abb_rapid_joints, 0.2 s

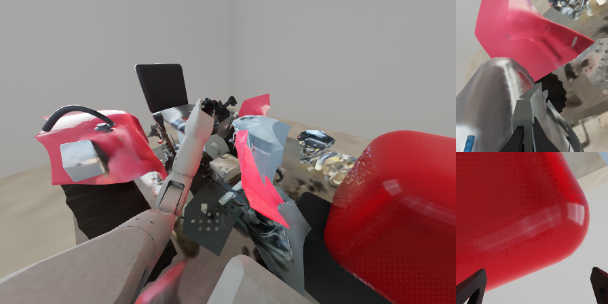R joints 50 -100 -79 151 21 -11 80, 392 -215 597, 81 0 -59, 27 89 37, 89. L joints 37 31 9 -92 -40 36 63, 753 500 544, 91 2 -42, -28 -72 -64, 7. Torso joints -100. Base. Head 33 35. Camera 111 79 799, 69 45 -57, 54 -84 -1
T_ROB_R: MoveAbsJ [50.0,-100.1,-79.5,151.4,21.2,-11.0,80.5], vmax, fine, tool0;
T_ROB_R: g_MoveTo 89.1;
T_ROB_L: MoveAbsJ [37.4,31.4,9.3,-91.5,-40.4,35.6,63.0], vmax, fine, tool0;
T_ROB_L: g_MoveTo 6.5;
Set_torso [-100.0];
Set_base [0.0,0.0,0.0];
Set_head [32.7,35.1];

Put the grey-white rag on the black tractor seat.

T_ROB_R: g_MoveTo 89.9;
T_ROB_L: MoveAbsJ [43.3,32.3,7.0,-86.4,-42.4,35.7,64.4], vmax, fine, tool0;
T_ROB_L: g_MoveTo 0.0;
Set_base [-0.1,0.0,0.0];
